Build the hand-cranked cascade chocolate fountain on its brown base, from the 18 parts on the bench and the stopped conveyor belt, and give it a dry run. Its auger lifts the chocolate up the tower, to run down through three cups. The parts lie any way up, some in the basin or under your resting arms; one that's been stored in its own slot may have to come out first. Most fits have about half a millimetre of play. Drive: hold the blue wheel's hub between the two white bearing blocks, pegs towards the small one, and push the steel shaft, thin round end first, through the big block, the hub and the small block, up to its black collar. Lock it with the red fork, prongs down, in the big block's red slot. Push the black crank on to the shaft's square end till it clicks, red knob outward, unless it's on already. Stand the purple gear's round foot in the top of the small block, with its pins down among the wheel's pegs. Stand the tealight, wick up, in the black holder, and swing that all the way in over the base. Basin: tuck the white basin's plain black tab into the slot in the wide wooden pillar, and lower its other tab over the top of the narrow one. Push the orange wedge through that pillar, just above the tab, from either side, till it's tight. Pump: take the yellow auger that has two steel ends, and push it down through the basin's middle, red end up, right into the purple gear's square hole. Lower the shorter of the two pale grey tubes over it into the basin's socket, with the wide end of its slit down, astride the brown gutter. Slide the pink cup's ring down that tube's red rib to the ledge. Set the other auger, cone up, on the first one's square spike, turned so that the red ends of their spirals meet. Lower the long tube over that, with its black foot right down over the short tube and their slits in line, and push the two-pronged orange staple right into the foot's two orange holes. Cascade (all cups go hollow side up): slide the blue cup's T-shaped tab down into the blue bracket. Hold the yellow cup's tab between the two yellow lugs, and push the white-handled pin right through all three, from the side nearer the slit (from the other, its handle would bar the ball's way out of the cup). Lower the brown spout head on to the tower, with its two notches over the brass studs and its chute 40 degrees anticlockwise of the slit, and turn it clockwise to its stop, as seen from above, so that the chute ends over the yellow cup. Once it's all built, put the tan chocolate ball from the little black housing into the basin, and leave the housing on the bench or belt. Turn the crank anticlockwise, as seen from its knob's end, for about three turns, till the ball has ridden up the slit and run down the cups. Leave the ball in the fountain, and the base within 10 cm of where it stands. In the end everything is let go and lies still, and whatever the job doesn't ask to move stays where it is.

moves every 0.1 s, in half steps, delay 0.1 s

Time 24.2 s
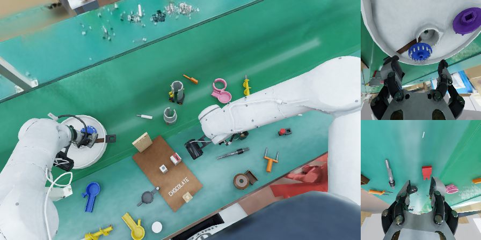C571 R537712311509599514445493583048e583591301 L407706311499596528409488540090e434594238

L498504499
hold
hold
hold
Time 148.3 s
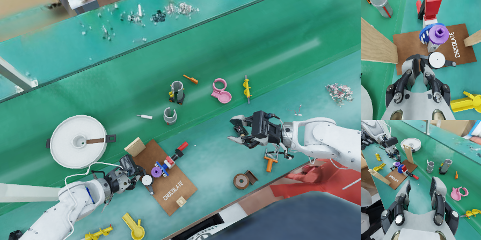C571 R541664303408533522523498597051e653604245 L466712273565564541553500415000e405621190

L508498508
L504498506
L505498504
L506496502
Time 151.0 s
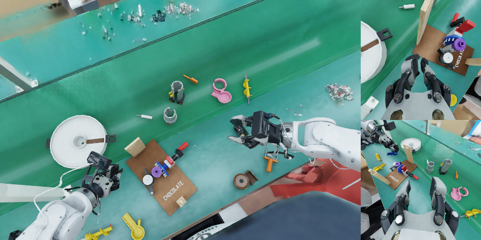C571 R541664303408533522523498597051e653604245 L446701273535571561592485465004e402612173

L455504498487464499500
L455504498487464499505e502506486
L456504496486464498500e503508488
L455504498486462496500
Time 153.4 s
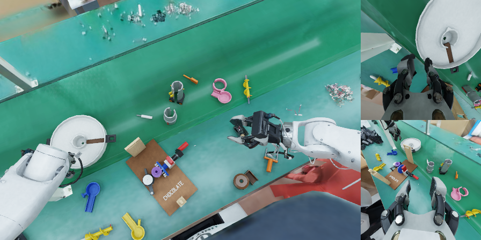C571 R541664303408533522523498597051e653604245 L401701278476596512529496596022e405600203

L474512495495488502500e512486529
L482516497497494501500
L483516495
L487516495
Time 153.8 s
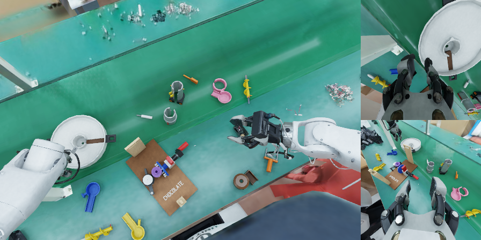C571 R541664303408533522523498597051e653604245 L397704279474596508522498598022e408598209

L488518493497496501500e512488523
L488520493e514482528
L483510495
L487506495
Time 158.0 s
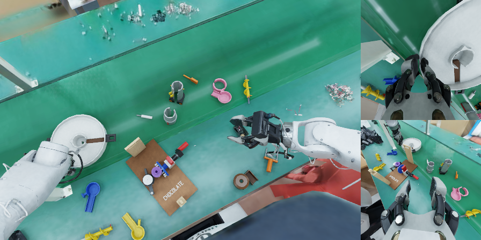C571 R541664303408533522523498597051e653604245 L394716279475597506520499598003e414599220

L493502495
L493502495
L493500495
L492500494
L491500496
L491500496
L493502497
L493502497
L492500494
L493500495
L493502495
L493502497
L493502497
L493500495
L493500495
L493502495
L493502495
L493502495
L493502495
L493502495
L493500495
L494500498
L496500498
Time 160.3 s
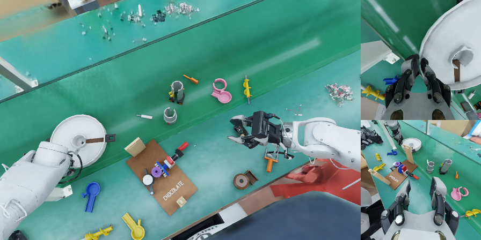C571 R541664303408533522523498597051e653604245 L394716279475597506519499598003e414598219

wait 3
L498480499
L500460500
L502432505
L502414510
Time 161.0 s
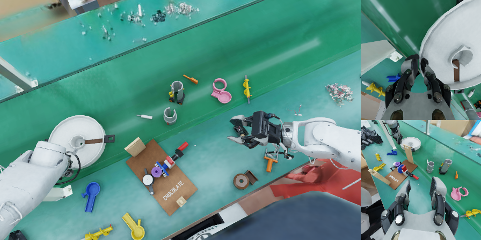C571 R541664303408533522523498597051e653604245 L394711277475597505519500598003e413595218

L502422510
L502436510e509446495
L505466504e511464505
L498484506
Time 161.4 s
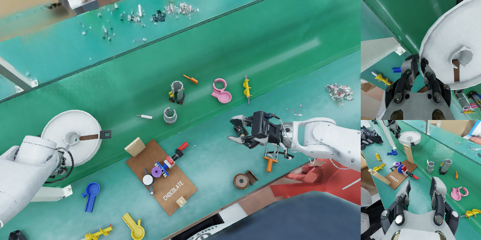C571 R541664303408533522523498597051e653604245 L394699278475597505519500598003e413586215

L498496504
L502496505
L502496505
L502496505
L502496505
L502496505
L500496504
L500496504
L501498503
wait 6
L506474502500502500497
L511450500
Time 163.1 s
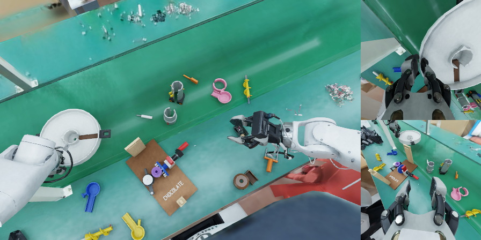C571 R541664303408533522523498597051e653604245 L394697278475597505519500598003e414583215

L539432495499514497497
L567426490498524495497e518424479
L591428486499528493497e526418480
L592432483498530495497
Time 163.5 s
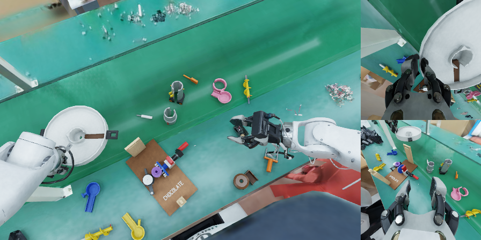C571 R541664303408533522523498597051e653604245 L405684277478597507530499595004e415573211

L594436477499534493497
L596436473500534496497
L584448475502530496497e535436478
L573462477502528496497e542440488
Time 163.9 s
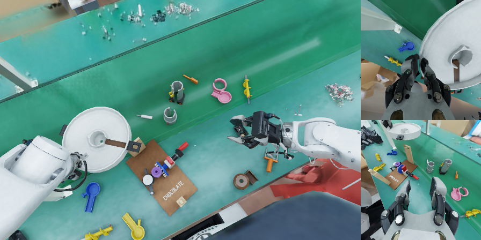C571 R541664303408533522523498597051e653604245 L424672273485598512551498586004e419561205

L557470472498524499497
L534482482498514499497
L540494482498518499497
L557500474498526499497e528474501
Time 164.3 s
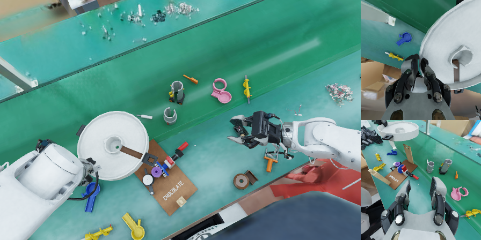C571 R541664303408533522523498597051e653604245 L434667268488598513563497577004e425553203

L563502470497526497497e532472503
L553512468495524496497
L553524468496526494497
L556528465494526493497
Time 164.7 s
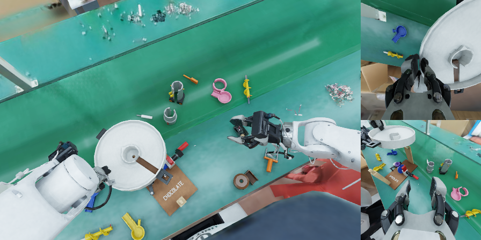C571 R541664303408533522523498597051e653604245 L447668262494599514578496562004e428550204

L553534468492524492497
L547538472494520493497
L539536475494516493497
L531530478496514494497
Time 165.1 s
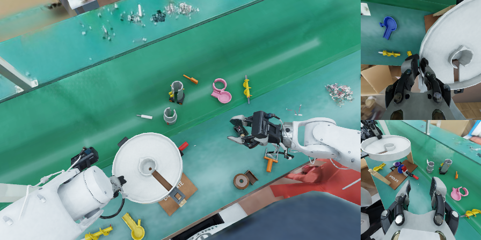C571 R541664303408533522523498597051e653604245 L456674258500599512585494552004e428551207

L521522485497510497497
L514522488497506497497
L509522493
L505520493
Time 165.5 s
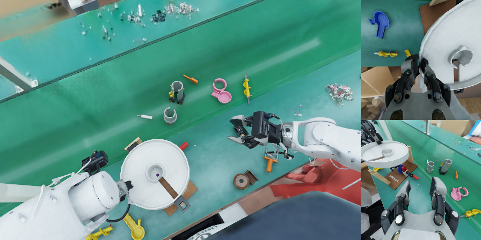C571 R541664303408533522523498597051e653604245 L460678255503599510588492546004e428553210

L504518495
L504518495498502499497
L504518495
L503516497e490518509
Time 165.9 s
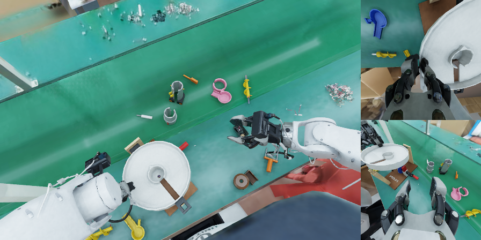C571 R541664303408533522523498597051e653604245 L460682255504599510589492546004e427556212

L502512496e490514504
L502506496
hold
hold
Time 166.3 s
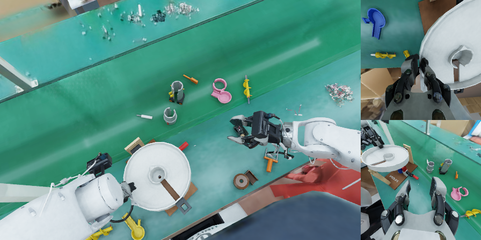C571 R541664303408533522523498597051e653604245 L461683255504599510589492545004e427557213

hold
L498504504
L496506509503500499497
L496504509
L495506507502500501497
L490506509503500503497
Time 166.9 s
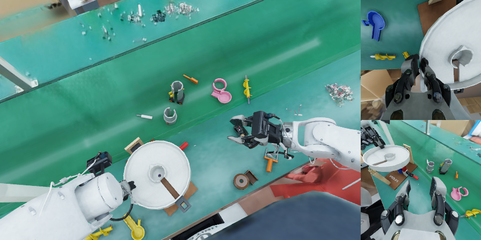C571 R541664303408533522523498597051e653604245 L460684256504599512589491545004e426558213

L491506507
L491506507503500503497
L490508509
L493506506
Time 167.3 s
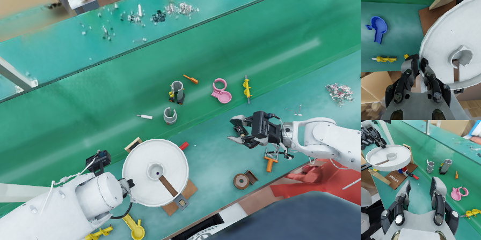C571 R541664303408533522523498597051e653604245 L459684258502599514589492545004e426558214

L494504504503500503497
L496506500
L498506499503500503497
L499506497
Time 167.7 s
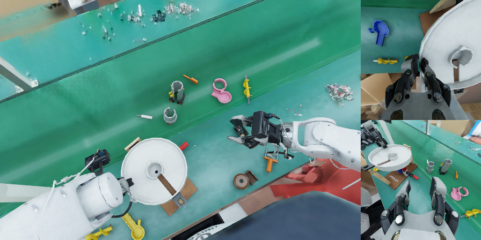C571 R541664303408533522523498597051e653604245 L457685259500599516589493545004e426559214

L500506496501500503497
L501506498
L502506496501500503497
L502506496
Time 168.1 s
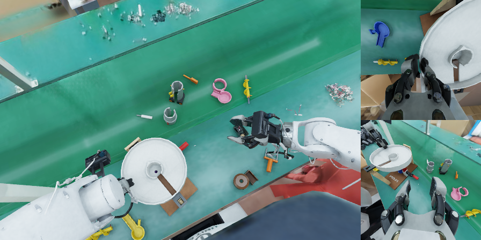C571 R541664303408533522523498597051e653604245 L457686259498598518589494545004e426560215

L502506494501500503497
L502506496
L502506496501500503497
L501506498503500503497
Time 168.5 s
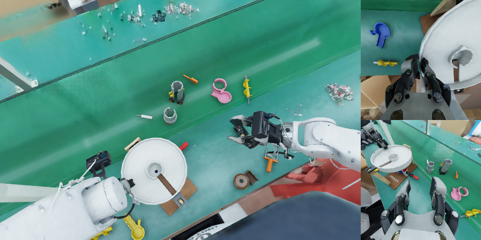C571 R541664303408533522523498597051e653604245 L458687259497598519589494545004e426560216

L499506497503500503497
L499508497503500503497
L501508498505500504497
L501508498504500506497
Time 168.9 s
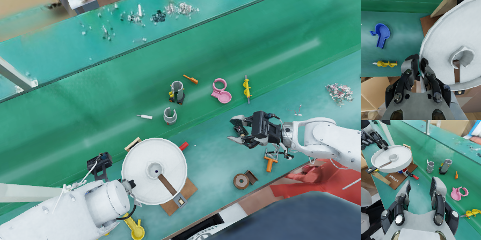C571 R541664303408533522523498597051e653604245 L458688259494597523589495545004e426561217

L499508497504500506497
L501508498e494514504
L501506498e493510501
L501504498
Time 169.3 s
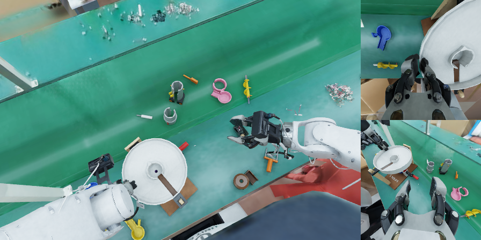C571 R541664303408533522523498597051e653604245 L458689259491597525589496545003e426563218

hold
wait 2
R495512522497504497500
R491526542497508492500
R487532555498508490500
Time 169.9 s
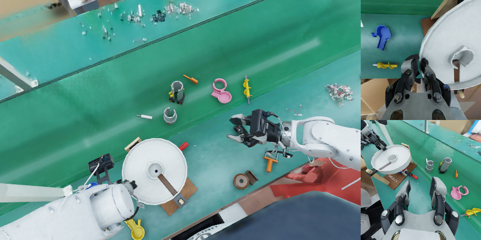C571 R541667307410536524526499597051e652605248 L458689259492597525589496545003e426563218

R486534559496508490500
R486536564497508488500
R491520537499504493500
R491520537499504493494
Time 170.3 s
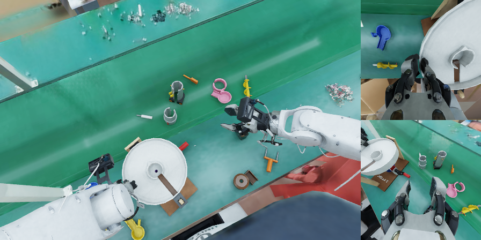C571 R539674317414543528530500595051e649608258 L458689259492597525589496545003e426563218

R489530552498508490494
R483536565496508490495
R487522540496504494500
R488522543499506493500
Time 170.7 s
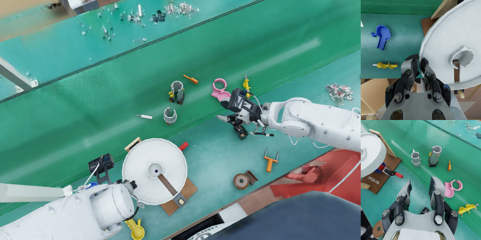C571 R537680327419550530535500594045e644610267 L458689259492597525589496545003e426563218

R488532554498508490500
R484536563497508488500
R488522543497506492500
R488520543499506493494
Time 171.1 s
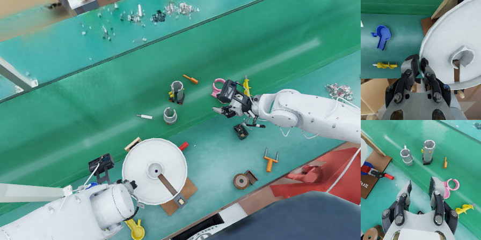C571 R535686336424556533540500592045e639612274 L458689259492597525589496545003e426563218

R488530554498508490494
R484536563496508490500
R489522541497506492500e472520525
R491524542497506492500e472522521
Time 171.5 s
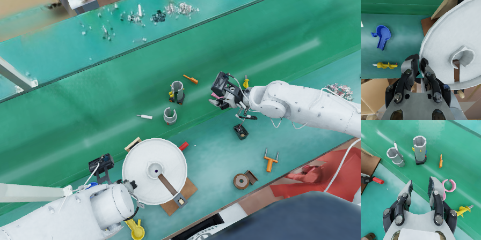C571 R533692346429561536545499589040e632615281 L458689259492597525589496545003e426563218

R489534552496508490500
R485540561496508490500
R487524540499506493500
R490526539497506492494
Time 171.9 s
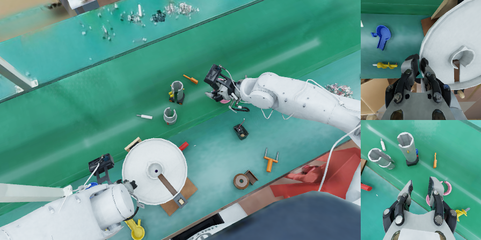C571 R531698356436567538549498587040e624619287 L458689259492597525589496545003e426563218

R487534551496508490494
R484538563496510490500
R490524539496506494500
R491526537497504492500
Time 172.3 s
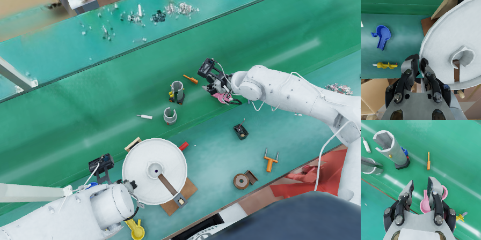C571 R529704366442572539554497584034e615622292 L458689259492597525589496545003e426563218

R489532541497506492500
R484532539499506493500e446526514
R489528530498504495500
R492520523497504497500
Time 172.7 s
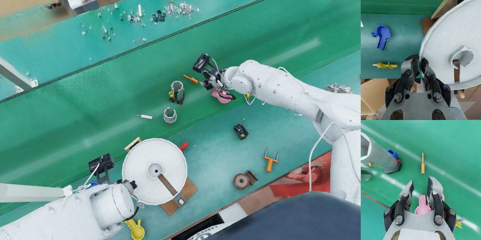C571 R527710374448575540556495582034e606625295 L458689259492597525589496545003e426563218

R493518517
R491516511
R491516507
R493514506
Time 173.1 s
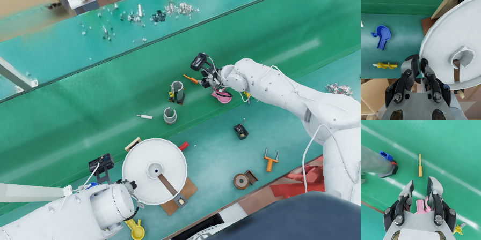C571 R526714377449576540558495582034e600627296 L458689259492597525589496545003e426563218

R493514506
R493514506499500497500
R494514504
R493510501
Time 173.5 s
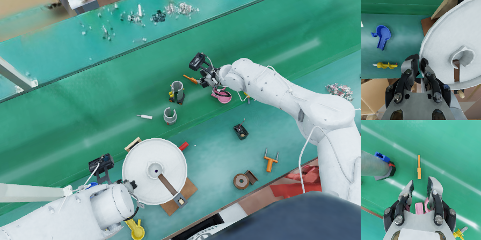C571 R525716379450577540558495582034e597629297 L458689259492597525589496545003e426563218

R498508499
hold
hold
hold
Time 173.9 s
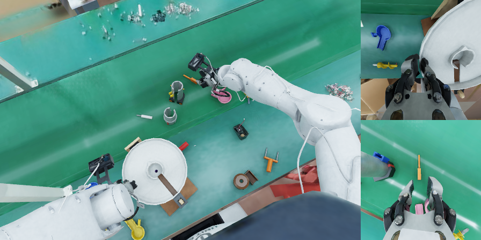C571 R525717379450577540558495582034e595629297 L458689259492597525589496545003e426563218

hold
R493514501
R486522503
R487526501500498500500
R494514499
R498512504
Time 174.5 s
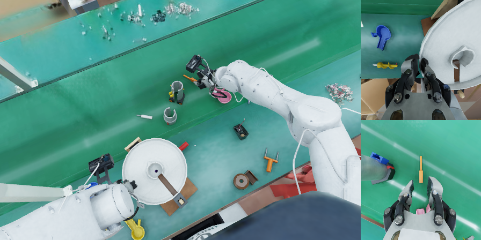C571 R522721379449577539557495582034e590632296 L458689259492597525589496545003e426563218

R496512505
R494514504
R494514504
R496514505
